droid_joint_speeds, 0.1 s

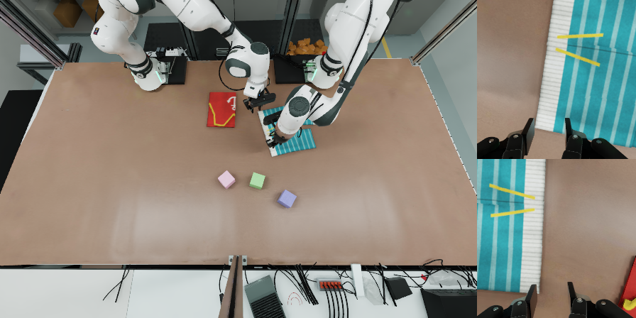R joints 70 36 0 -101 -7 141 57, 233 109 69, 10 3 -99, 33 -94 0, 40. L joints -25 21 -10 -126 2 145 121, 445 208 74, -6 -2 -100, -38 92 1, 39. Camera 824 29 937, -33 -2 -94, 0 100 -2

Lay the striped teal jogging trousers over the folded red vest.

[-0.03, -0.01, 0.02, -0.03, 0.04, 0.04, -0.03, 0.54, 0.01, 0.00, 0.00, -0.02, 0.00, 0.04, -0.02, 0.55]
